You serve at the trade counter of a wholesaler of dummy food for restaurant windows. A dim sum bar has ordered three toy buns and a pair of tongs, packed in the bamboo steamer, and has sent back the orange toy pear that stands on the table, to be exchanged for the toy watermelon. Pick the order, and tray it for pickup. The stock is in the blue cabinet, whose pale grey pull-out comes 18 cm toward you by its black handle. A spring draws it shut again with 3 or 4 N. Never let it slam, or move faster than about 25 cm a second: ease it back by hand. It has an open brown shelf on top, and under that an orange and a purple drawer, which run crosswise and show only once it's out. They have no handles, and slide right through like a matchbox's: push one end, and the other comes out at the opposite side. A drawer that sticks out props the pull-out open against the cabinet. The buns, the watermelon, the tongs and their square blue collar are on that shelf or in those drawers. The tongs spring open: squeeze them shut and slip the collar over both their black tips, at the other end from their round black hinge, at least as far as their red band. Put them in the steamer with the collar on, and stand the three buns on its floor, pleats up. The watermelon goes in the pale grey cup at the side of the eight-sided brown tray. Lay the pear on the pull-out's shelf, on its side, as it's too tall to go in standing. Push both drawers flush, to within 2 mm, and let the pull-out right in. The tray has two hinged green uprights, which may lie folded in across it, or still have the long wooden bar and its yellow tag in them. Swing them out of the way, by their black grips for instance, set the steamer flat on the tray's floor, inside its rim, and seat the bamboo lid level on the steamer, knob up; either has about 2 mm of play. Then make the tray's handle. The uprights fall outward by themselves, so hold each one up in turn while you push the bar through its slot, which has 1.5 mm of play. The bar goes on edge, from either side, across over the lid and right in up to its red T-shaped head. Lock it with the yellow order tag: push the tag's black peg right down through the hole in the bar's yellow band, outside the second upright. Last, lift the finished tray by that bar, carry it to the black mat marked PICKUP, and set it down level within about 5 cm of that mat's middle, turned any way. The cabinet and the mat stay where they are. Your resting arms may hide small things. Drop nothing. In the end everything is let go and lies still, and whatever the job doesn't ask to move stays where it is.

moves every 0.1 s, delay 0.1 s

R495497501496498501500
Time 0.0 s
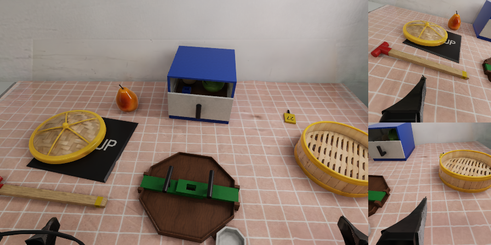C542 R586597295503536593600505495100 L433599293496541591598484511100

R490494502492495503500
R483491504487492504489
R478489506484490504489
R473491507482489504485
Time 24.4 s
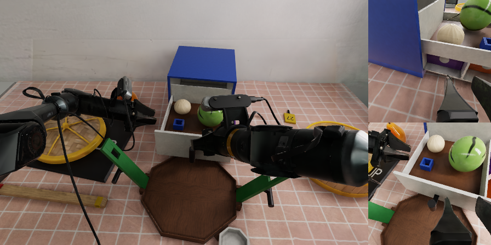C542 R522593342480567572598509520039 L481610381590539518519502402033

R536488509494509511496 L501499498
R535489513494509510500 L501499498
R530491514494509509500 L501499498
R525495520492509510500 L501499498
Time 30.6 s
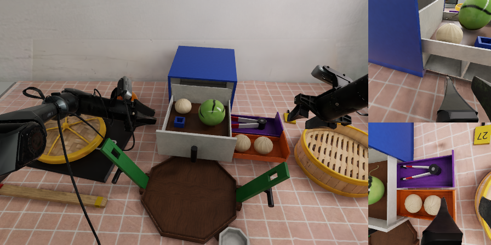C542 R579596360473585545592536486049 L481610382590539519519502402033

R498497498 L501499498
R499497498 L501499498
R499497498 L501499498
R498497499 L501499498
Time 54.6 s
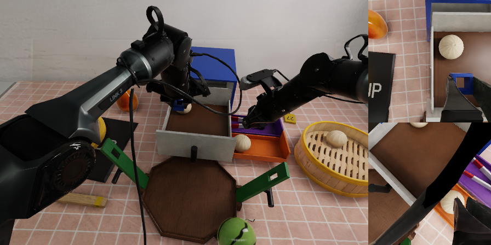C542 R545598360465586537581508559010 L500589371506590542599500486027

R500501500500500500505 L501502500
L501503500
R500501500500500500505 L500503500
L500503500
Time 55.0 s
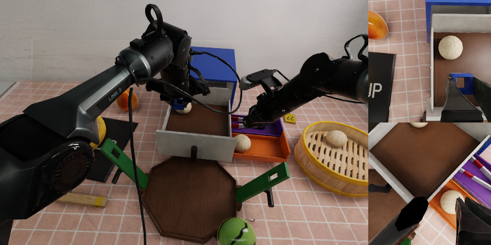C542 R545598360465586537581508559005 L500589371506590543599500486027

R500501500500500500505 L501502500
hold
R500500500500500500505
hold
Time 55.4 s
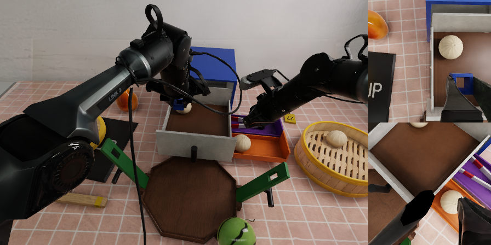C542 R545598360465586537581508559000 L500589371506590543599500486027

hold
R500505499501500500521 L493495502498499493500
R501510498502499500521 L486490505497498486500
R502514497503499500532 L479484507496497481500
R501514498503498501522 L472477510497496479500
R501516499504499501527 L473474509497496478500
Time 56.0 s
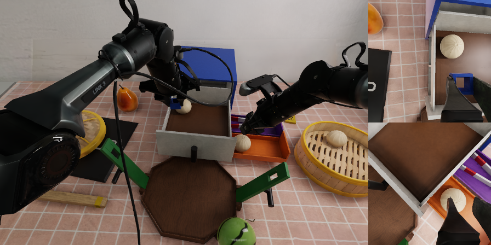C542 R546602359465586538580506560035 L496588372518591538598485489027

R500518501504499501518 L475474508498497478500
R499527503503500501508 L476475508498497477500
R497536505 L476476508499496477500
R497530504 L484482505500497484500
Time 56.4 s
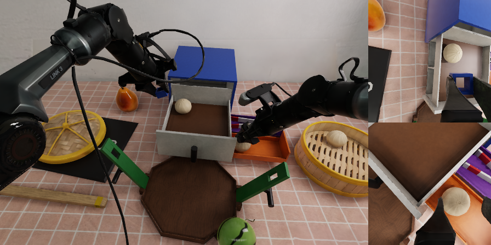C542 R545608359464584541579504561057 L487581375538585535592461495027

R497524503 L484481505501497485500
R497518502 L481479505501497483500
R497514501 L479476506502496479500
R498512500 L474474508502494478500
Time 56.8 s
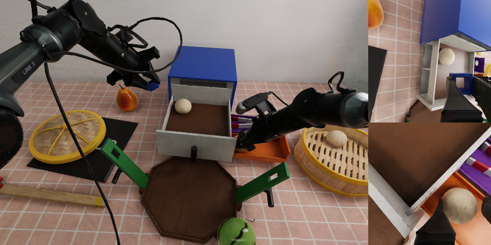C542 R545614360464583542580504560057 L481577377552577536583444499027

R498510499498499500495 L474474508503493478500
R498508499498499500495 L475474508503494478500
R499508499499500500492 L476473508504494478500
R498507499499500500492 L477473507504493478500
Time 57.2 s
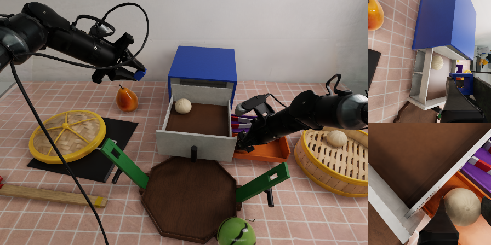C542 R545616360464583541580505560052 L473570380567562541567426505027

R499506499499500500492 L484480504503495485500
R500506499499500500492 L491486502503497492500
R500505499499500500492 L497491501502499497500
R500504499499500500492 L500494499
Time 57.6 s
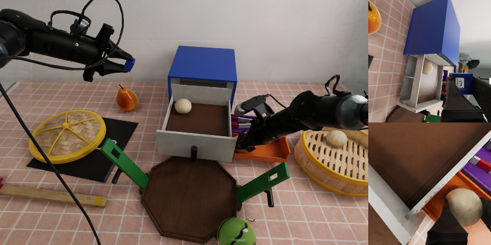C542 R544616360463583541579505561043 L467566382573551546554416507027

R500504499499500500492 L499495499
R500503499499500500495 L499495499
R500503499499500500495 L499495499
R500503499499500499506 L499497499
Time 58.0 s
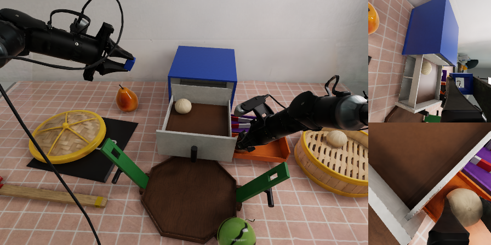C542 R544616360463583541579505561042 L468565382573550546554416506027

R501494499
R502485499
R502476499
R502470499
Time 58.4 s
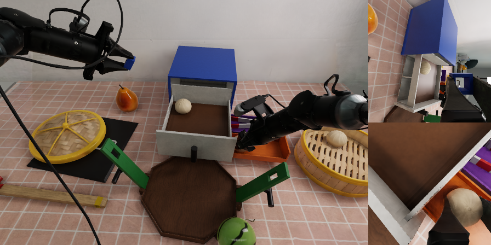C542 R545616360464584540580505560042 L468565381573550547553416506027

R501469499
R501467501
R501466503504500501500
R501467503504500501500
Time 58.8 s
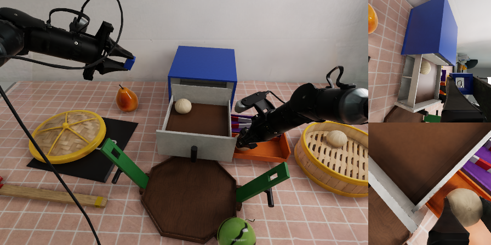C542 R545613359465586537579506561042 L468565381573550547553416506027

R501469503504500501500
R501470503504500501500
R501470503504500501500
R501470503504500501500
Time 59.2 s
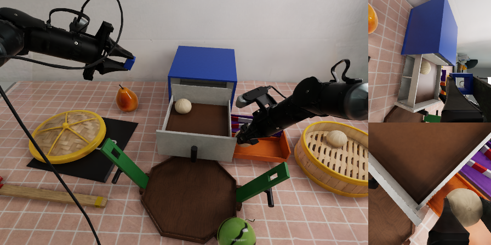C542 R545609359464586537579506561042 L468565381573550547553416506027

R501471503504500501500
R501474503504500501500
R502477503504500501500
R502479503504500501500
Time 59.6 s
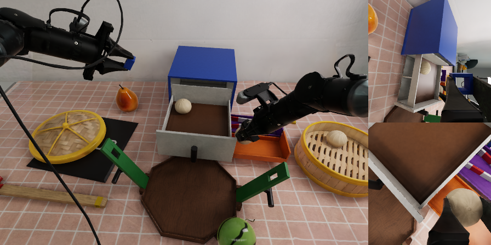C542 R545607359464585538579506561042 L468565381573550547553416506027

R502479504504500501500
R501479503503500501500
R501479503503500501500
R501483503503500500500
R501490502
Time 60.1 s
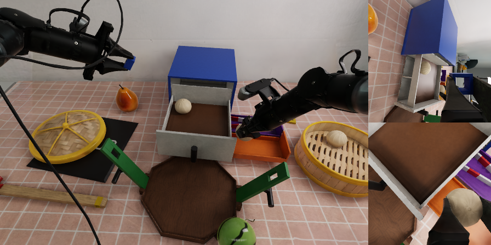C542 R545603359464585539579506561042 L468565381573550547553416506027

R501496500
hold
hold
hold
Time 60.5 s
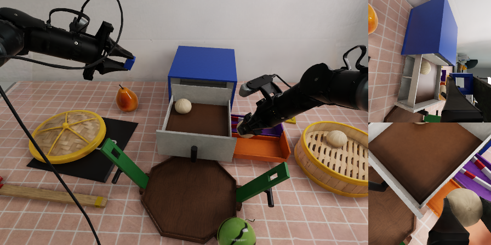C542 R545601360464584540579505561042 L468565381573550547553416506028

hold
R515501499500505500500
R530502498499510500500
R540503497499513500500
R545505497499515500500
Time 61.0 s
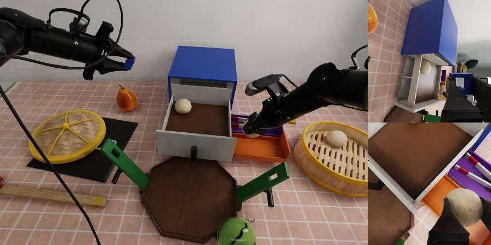C542 R550601359466584542583506556042 L468565381573550547553416506028

R545506497499515499500
R546506497499516499500
R546505497499516499500
R546505496500516500500
